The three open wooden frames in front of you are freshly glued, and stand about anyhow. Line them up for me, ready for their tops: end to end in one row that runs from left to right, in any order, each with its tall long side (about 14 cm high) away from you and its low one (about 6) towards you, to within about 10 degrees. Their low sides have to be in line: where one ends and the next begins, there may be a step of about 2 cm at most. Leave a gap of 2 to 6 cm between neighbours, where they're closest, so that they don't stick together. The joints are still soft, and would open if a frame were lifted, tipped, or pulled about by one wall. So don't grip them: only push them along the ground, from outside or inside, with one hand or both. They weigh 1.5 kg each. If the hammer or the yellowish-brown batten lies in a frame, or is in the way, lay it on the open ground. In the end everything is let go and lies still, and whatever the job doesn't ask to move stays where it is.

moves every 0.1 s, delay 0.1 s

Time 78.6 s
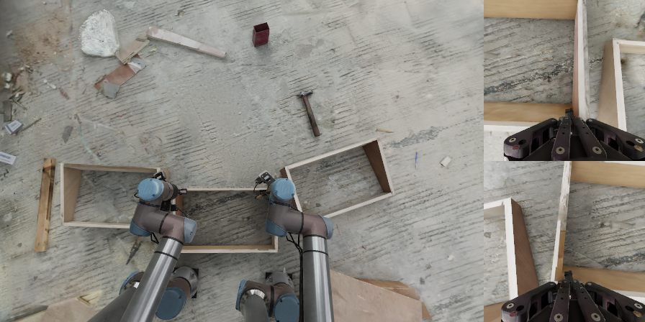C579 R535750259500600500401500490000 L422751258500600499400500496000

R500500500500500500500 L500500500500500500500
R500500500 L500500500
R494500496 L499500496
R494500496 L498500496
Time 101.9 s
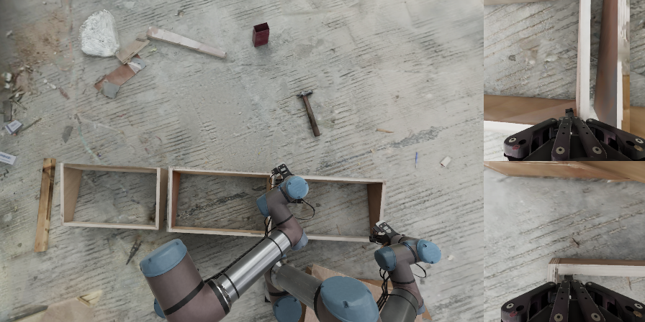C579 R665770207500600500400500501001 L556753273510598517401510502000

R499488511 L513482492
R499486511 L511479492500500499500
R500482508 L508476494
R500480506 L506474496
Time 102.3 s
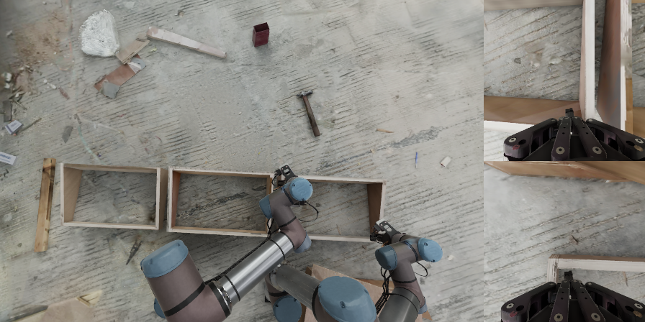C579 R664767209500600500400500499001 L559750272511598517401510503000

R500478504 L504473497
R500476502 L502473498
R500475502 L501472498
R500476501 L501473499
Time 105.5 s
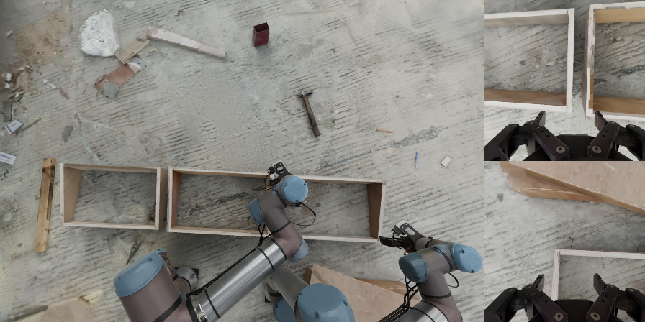C579 R664738210499600500400499498087 L549729271511598517401511503088

R501499501 L498498500
L499498500
hold
hold
hold
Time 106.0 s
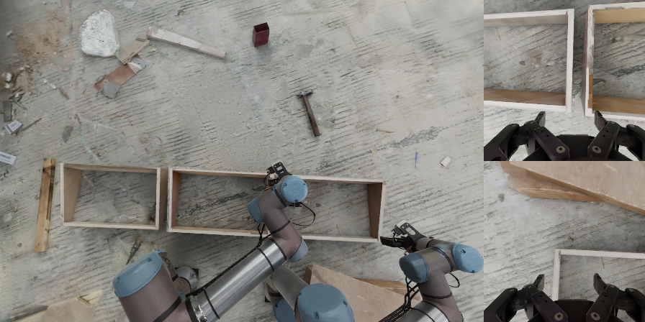C579 R664737210500600500400500498087 L548728271511598517401511503088

hold
hold
hold
hold
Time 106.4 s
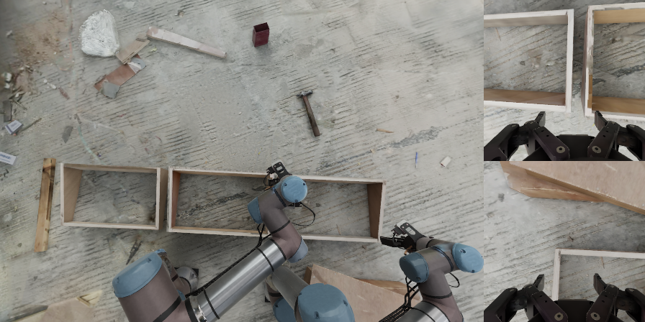C579 R664737210500600500400500498087 L548728271511598517401511503088

hold
hold
hold
hold
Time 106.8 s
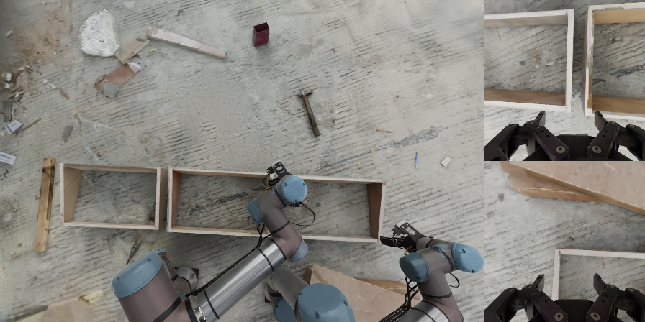C579 R664738210500600500400500498087 L548728271511598517401511503088

hold
hold
hold
hold
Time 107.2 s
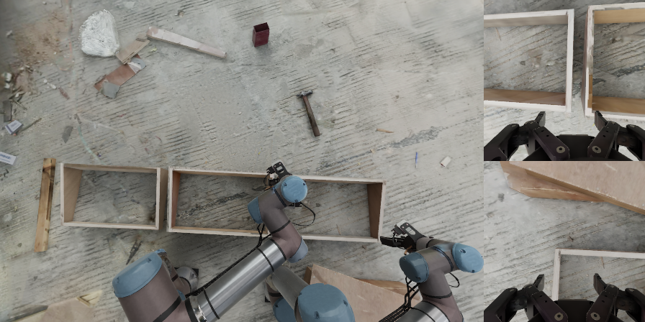C579 R664738210500600500400500498087 L548728271512598517401511503088

done
